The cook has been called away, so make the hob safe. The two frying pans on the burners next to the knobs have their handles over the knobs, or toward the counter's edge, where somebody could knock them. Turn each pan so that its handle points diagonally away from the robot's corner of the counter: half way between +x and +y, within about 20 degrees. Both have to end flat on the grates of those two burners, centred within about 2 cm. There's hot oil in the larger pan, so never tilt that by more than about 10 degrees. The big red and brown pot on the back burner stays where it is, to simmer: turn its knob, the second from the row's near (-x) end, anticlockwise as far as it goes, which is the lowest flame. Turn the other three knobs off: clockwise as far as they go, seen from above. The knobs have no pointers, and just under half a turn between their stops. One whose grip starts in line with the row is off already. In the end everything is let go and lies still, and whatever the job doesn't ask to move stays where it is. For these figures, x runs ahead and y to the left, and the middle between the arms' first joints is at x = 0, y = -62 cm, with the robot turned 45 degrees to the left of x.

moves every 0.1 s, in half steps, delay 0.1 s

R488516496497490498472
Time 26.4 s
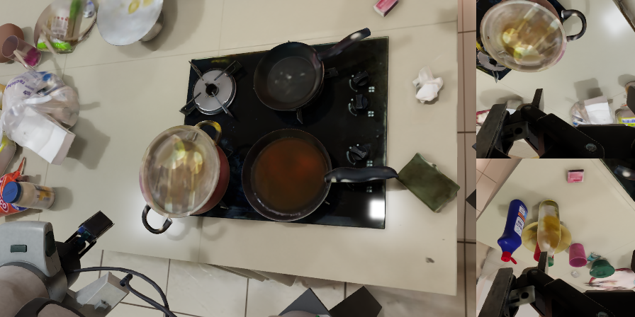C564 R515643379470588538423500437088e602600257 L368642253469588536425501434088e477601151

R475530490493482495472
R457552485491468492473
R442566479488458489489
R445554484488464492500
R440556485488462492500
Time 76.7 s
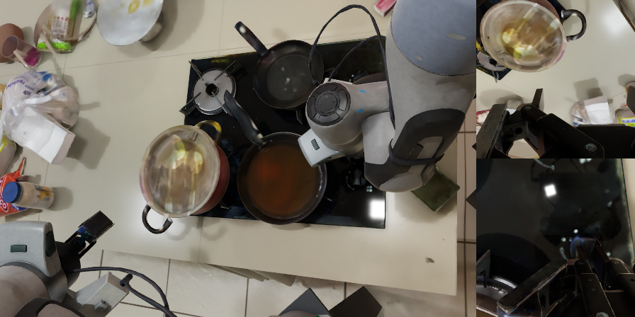C564 R473734302500600501596500474015e540576302 L368642253469588536425501434088e477601151

R503498507498482499490
R503498507498488499490
R503498507498488499490
R503498507498490499490
R503498507498490499490
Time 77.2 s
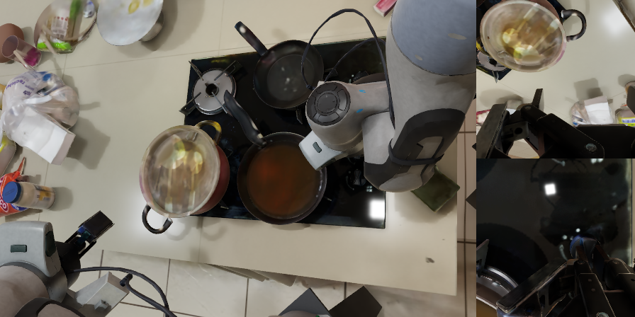C564 R473734302500600500597500478016e540576302 L368642253469588536425501434088e477601151

R503498507498492499490
R503496507498492499514
R503494507498492499507
R503476507500492500507
R499456504
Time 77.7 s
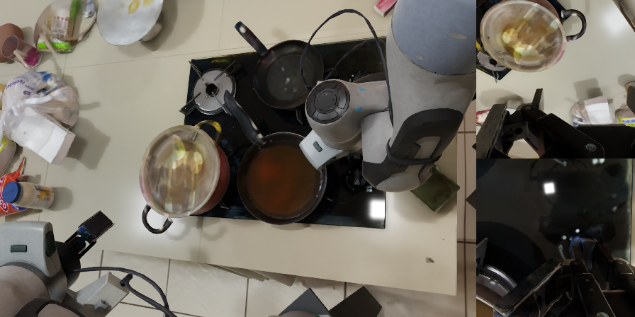C564 R474733303501600500598499481024e542576302 L368642253469588536425501434088e477601151

R500460529499512502508
R503468556499526502509
R504484568499532502508
R507496585499538502500
R506502587499542502500
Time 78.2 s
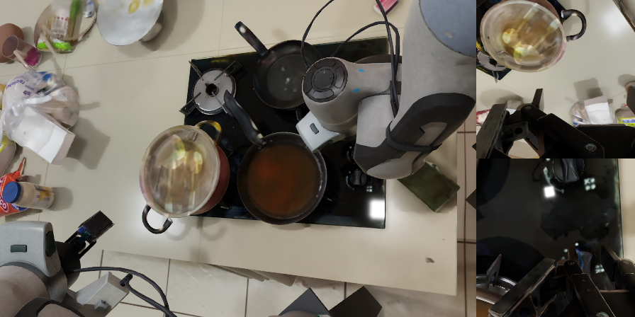C564 R475727312500600500595500470032e548574302 L368642253469588536425501434088e477601151

R504504578499540502500
R500504580500542500500
R500502585500544500500
R497502578500540500500
R494502586500542500500
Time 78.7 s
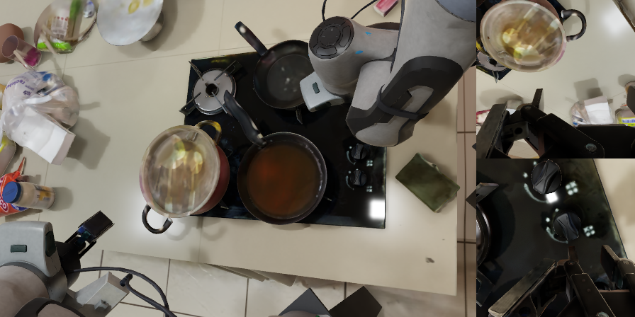C564 R478727328500600500585500447032e549574305 L368642253469588536425501434088e477601151

R491502591500542500500
R490504585500540500500
R489508582501540498500
R489512572499540497500
R487514564499538497500
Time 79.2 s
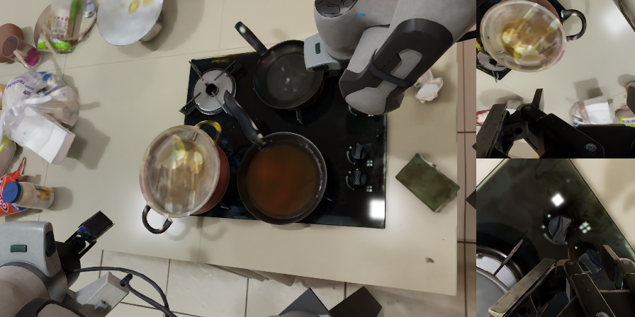C564 R479725342499600500570501428032e550574307 L368642253469588536425501434088e477601151

R486518549501528496500
R484520533501520496500
R484520520501514496500
R483528515499526497500
R484534513499540497500
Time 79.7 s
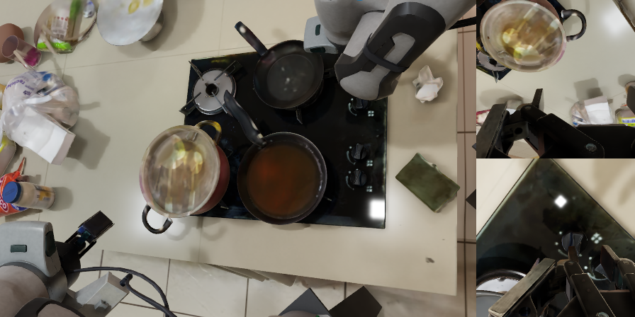C564 R479725346499600500559500419032e548575309 L368642253469588536425501434088e477601151

R484540513499534497500
R483542515501522498500
R479542517503510499500
R479544517503506499500
R479544517
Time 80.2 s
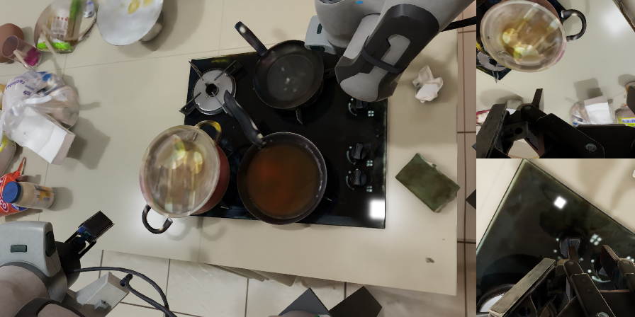C564 R480728346500600499548499413032e546575310 L368642253469588536425501434088e477601151

R479538517
R478534518
R478530518
R479526517
R479524517
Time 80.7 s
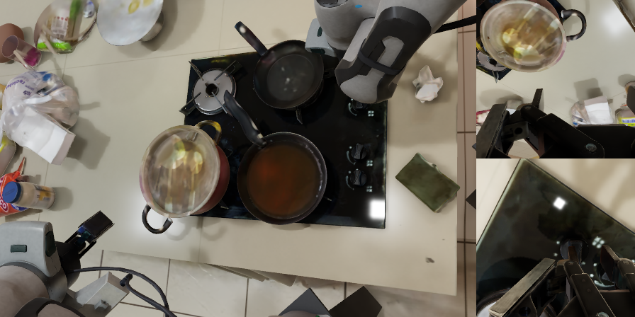C564 R480730346501600499548498412032e543576312 L368642253469588536425501434088e477601151

R481524516
R481524516
R481524516
R485524514
R492522509
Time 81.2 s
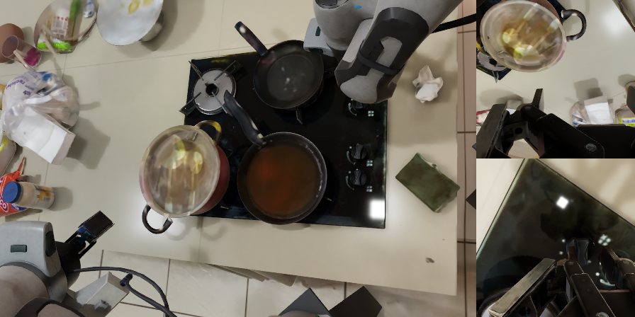C564 R478731347500600500547501412032e541577313 L368642253469588536425501434088e477601151

R498516503
R500508500
hold
R502494497
R502492497
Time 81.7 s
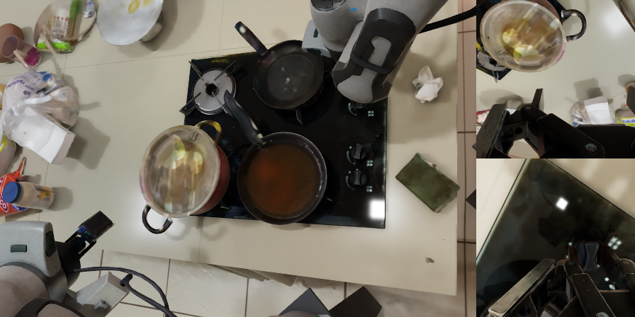C564 R477734348501600500547500412032e538578315 L368642253469588536425501434088e477601151

R502492497
R502492497
R502492497
R502492497
R502492497
R503494495
R506496495
R507500493
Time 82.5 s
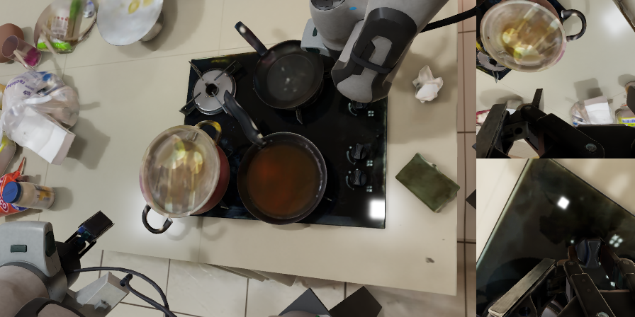C564 R477733349500600500547500412032e538578315 L368642253469588536425501434088e477601151

R507500493
R503500495
hold
hold
hold
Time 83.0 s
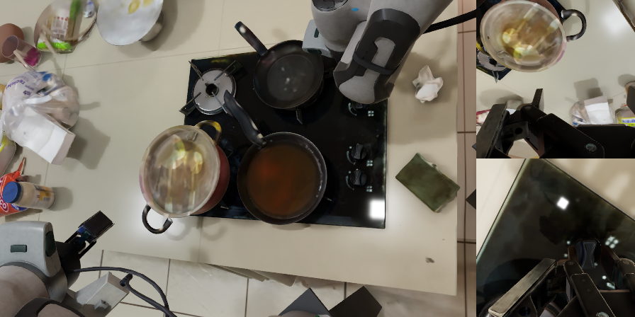C564 R477733348500600500547500412032e539578315 L368642253469588536425501434088e477601151

hold
R500500500500500500468
R500500500500500500468
R500500500500500500470
R500498500500500500485
R501496498500500500486
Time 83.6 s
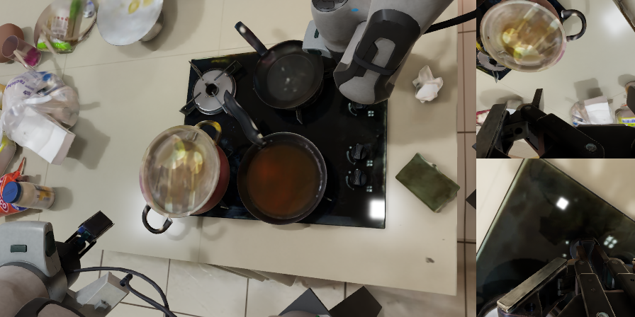C564 R478733347500600500547500412014e539578314 L368642253469588536425501434088e477601151

R501496498500500500486
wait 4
R501496498500526500490
R501496498500554500490
R500496500500590500490
R500496500500616500490
R500496500500632500490
R500496500500638500490
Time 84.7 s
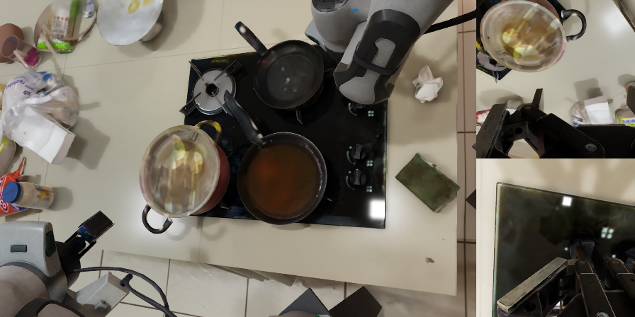C564 R478733347501600500492500400014e539578314 L368642253469588536425501434088e477601151

R500496500500640500490
R499496502502640501490
R499496502502642501490
R501496503502642501490
R501496503500644500490
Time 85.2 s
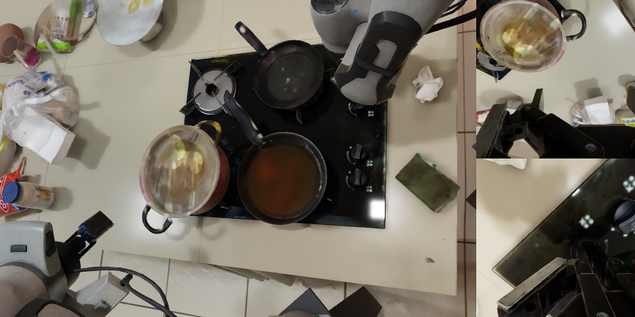C564 R477733347501600500415501448014e539578314 L368642253469588536425501434088e477601151

R501496503500644500490
R502496504500622500490
R502496504500600500490
R502496504500560500490
R502496504500532500490
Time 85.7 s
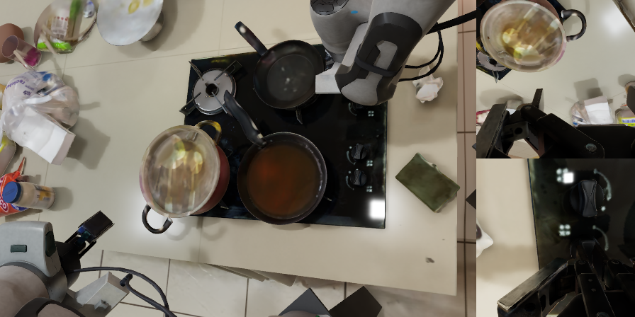C564 R477733347500600500402500521014e539578314 L368642253469588536425501434088e477601151

R504496505500514500490
R504496505500510500490
R504496505500510500490
R504496505500508500490
R504496505500506500490
